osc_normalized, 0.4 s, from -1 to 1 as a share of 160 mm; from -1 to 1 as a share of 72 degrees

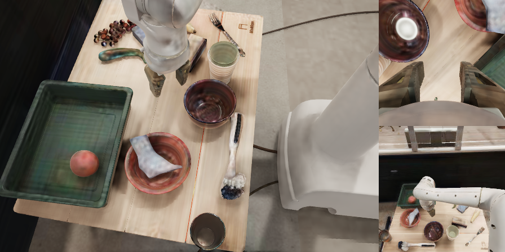R 527 65 157, 0 0 -100, 80 60 0, 57. Camera 423 479 760, 6 -46 -89, -99 -12 0

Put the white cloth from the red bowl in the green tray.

[0.275, 0.617, -0.099, 0.004, -0.001, 0.005, 0.17]
